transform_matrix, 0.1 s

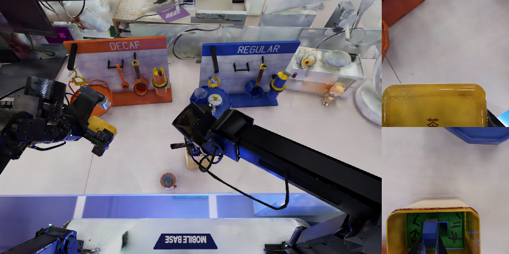R 267 -44 138, 41 7 -91, 13 -99 -1, 9. L 270 227 198, 44 -23 -87, -50 -86 -3, 83. Camera 0 -5 716, 48 -2 -88, 1 -100 2
right matrix: 0.902 0.134 0.411 0.267 0.117 -0.991 0.066 -0.044 0.416 -0.012 -0.909 0.138; gripper: 0.009
left matrix: 0.746 -0.505 0.435 0.270 -0.451 -0.863 -0.227 0.227 0.490 -0.027 -0.871 0.198; gripper: 0.083

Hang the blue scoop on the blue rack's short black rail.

right matrix: 0.893 0.134 0.429 0.268 0.113 -0.991 0.073 -0.043 0.435 -0.016 -0.900 0.173; gripper: 0.000
left matrix: 0.746 -0.505 0.435 0.270 -0.451 -0.863 -0.228 0.227 0.490 -0.027 -0.871 0.198; gripper: 0.068
